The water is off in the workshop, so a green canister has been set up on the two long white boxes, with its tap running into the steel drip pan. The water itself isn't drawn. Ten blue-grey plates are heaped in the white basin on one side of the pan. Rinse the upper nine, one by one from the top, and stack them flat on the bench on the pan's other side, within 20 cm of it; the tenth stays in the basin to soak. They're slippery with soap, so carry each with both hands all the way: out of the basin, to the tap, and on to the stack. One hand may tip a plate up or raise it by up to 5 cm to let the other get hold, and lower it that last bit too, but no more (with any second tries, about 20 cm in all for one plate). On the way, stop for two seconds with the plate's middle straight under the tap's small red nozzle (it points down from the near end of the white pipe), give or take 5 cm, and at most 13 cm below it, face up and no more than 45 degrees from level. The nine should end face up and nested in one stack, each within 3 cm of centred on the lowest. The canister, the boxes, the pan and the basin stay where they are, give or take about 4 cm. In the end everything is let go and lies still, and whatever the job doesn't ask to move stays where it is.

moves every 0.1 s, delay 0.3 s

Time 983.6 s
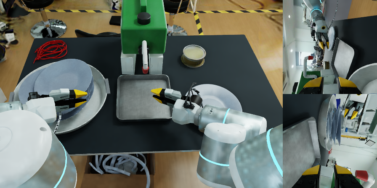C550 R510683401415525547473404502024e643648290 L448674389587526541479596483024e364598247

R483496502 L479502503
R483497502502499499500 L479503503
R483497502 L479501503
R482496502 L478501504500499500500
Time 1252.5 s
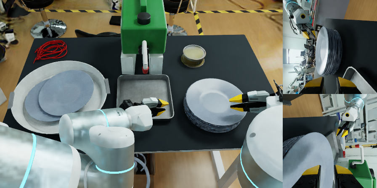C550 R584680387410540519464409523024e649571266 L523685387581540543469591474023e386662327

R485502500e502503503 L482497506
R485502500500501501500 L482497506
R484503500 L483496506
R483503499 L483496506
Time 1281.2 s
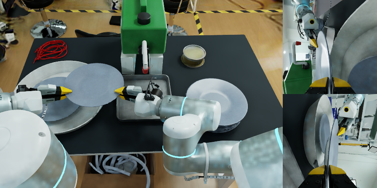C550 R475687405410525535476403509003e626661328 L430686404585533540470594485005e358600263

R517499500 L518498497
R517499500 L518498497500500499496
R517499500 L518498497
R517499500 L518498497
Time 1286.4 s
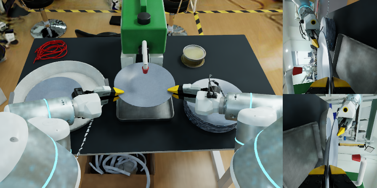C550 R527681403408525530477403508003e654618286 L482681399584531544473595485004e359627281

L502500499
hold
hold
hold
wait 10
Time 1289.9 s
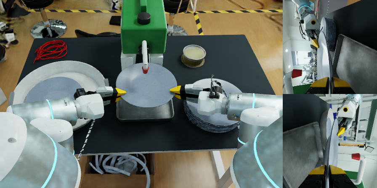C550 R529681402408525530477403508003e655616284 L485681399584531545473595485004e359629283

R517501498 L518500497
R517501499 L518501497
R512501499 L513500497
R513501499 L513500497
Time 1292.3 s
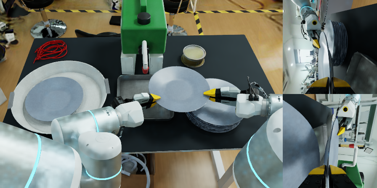C550 R562682399407526526475403506003e654595270 L518681393583528548477596485003e378659314

R518502498 L518500497500500499497
R518501499498500499498 L518499498
R518501499 L517499498
R518501498 L517498498500500499497
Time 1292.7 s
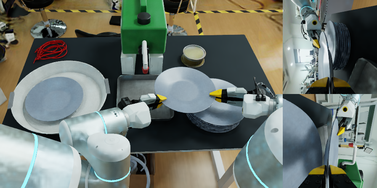C550 R568682398407526526475403507003e654593269 L524681393583528549477596484003e384663320

R514502499 L513499498
R514502498498501500498 L514499498499500499497e513503516
R515502498 L515499498e514502520
R518502498497500500498 L518499499499501501497
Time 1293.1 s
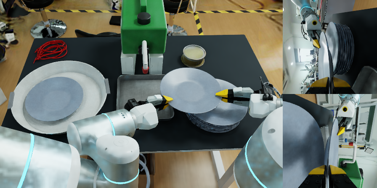C550 R574682398407527525474404508003e654590269 L530681392583527549478596484003e390667325

R518502497497500500498 L518499499
R518502497 L518497498499501500497e519506514
R517502498497501500498 L517498498e518508509
R517502498497501500498 L516498498498500499497
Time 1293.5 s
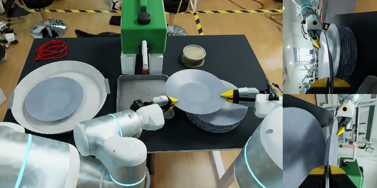C550 R579682397407527524474404510003e653588269 L535682391583528549479596481003e396669332

R517502497 L517499498
R513502498498501500498 L512499499
R512503498 L511500499499501500497
R512503498 L511500499
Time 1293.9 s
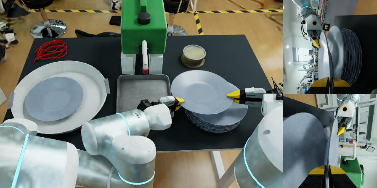C550 R585682396407528523474404512003e653585269 L541682390583529548479595479003e403671337

R514504498498500500498 L513500499
R513503498 L512500499500500499497
R512504498 L511501500
R511504498498501500498 L509501500499500500497
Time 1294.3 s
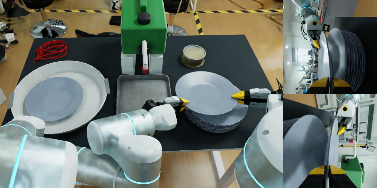C550 R589682396407529523474404514003e653584269 L545682389583530547479595477003e408673340

R510504498 L508501500
R509502498 L508499501
R508502498 L507500501
R508503498 L507500501
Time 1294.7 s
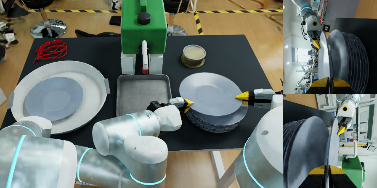C550 R593683395407530522473405515003e653583270 L549683388583530547479595476003e413675341

R507503498 L506500501499500500497
R506503498 L505500501
R505502499499501501498 L504499501
R505502499 L504500501
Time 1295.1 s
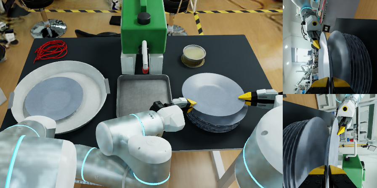C550 R596683395407530522473405516003e653583270 L552683388583530547479595476003e416675342

R506502499e500496504 L505500501
R506503499498500500498e500496504 L505500501
R506503498 L505500500
R505502499 L503500501
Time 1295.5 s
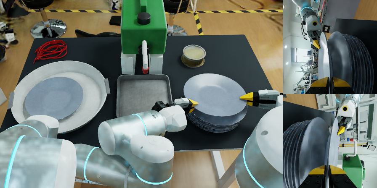C550 R597683395407529522474405516003e653583270 L553683388583531546479595475003e418676343

R504502499 L503500501
R505502499 L504500501
R506503498 L504501501
R505503498 L504501501
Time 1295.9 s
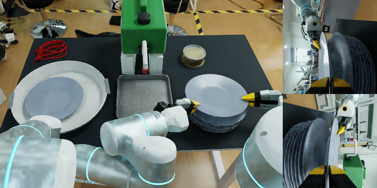C550 R599684394407530522474405517003e653582271 L555683388583531546479595475003e419677343

R504502499 L502501502
R502502499 L501500502
R502502499
R502502499
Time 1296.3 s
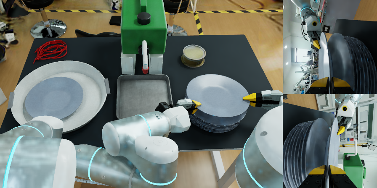C550 R600684394407530522474405517003e653582271 L556683388583530546479595475003e421677343

R501502499
R501502499
R501502499
R501502499
R501502499
R501502499
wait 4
R500502500498499492522 L500502500495500506521
R500504499496499484522 L500504500491501513521
R500499501495498481516 L505491499493505515515
R497499501495497482500 L505489498494506516500
R496500500495497482500 L502489500494505517500
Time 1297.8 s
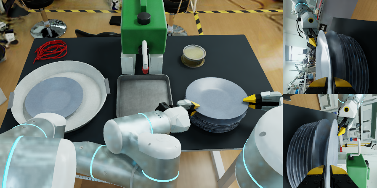C550 R601686393409537521467408520015e653579272 L555688388580539545473591468014e424674348

R497500499495497481500 L501490500494504517500
R502497497497497487500 L496488499497503511500
R506495496498498493500 L491488498499502506500
R511496496498500495500 L487495492498502505500
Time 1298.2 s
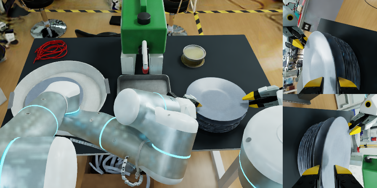C550 R602687394423562515443422525024e649564275 L556688386570563533452576457023e436660367

R514496497499500494500 L487495492498501504500
R514496497499499494500 L486495492498501504500
R514496496498499494500 L486496491498501505500
R514496497498500494500 L486496491498501505500e502495503
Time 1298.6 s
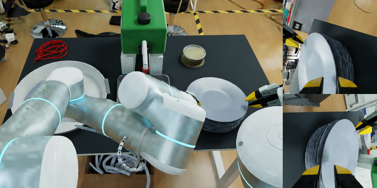C550 R605686392430570511434430526024e646555278 L553685385564571529443569456024e440651374

R511497499499500496500 L492496493498501503500
R510494499 L494493494
R510490499 L493491495
R513488500 L492490494
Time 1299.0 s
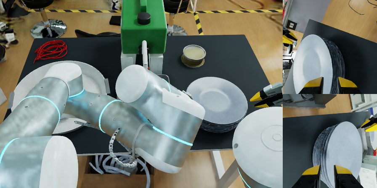C550 R609685390435576509428435527024e643550278 L548684382560576526439564454024e440648375

R513486501 L492489494
R511484501 L493489495
R511482501 L493488495e503502499
R511482501 L493488495e504503499
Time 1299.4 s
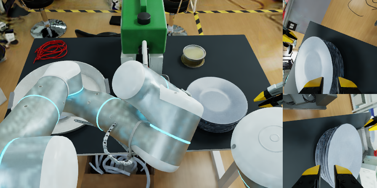C550 R612682389435576507428436527024e641548277 L546680381560576526439564454024e440647376

R511483501 L495488493
R509485502 L495490494
R506490503 L497495496
R504495503 L498499498e502503499
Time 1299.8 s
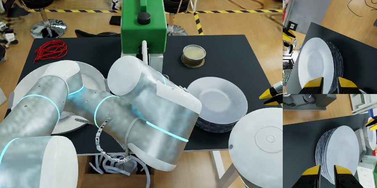C550 R615677388435576507428436527024e639545275 L543675379559576526438564454024e440647376

R503497502 L498502498
R502497502 L499503498
R503497503 L499503498
R502497503 L499503498
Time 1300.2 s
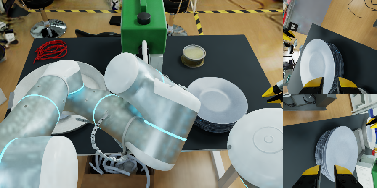C550 R616675388436576508428436527024e638544274 L543673379560576526439564454024e441647376

R502497502 L499503498
R502497502 L498503498
R502497502 L498504498
R502497502 L498504498
R502497502 L498504498
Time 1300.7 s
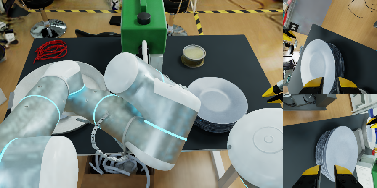C550 R616675388436576508428436527024e638544274 L543672379560576526439564454024e441647376

R502497502 L498504498
R501498502 L498504498
L498503498
L499503499
L499502499
L499502499
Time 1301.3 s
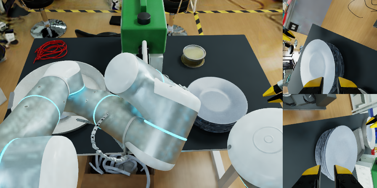C550 R616674388436576508428436527024e638543274 L543672378560576526439564454024e441647376

hold
hold
hold
hold
hold
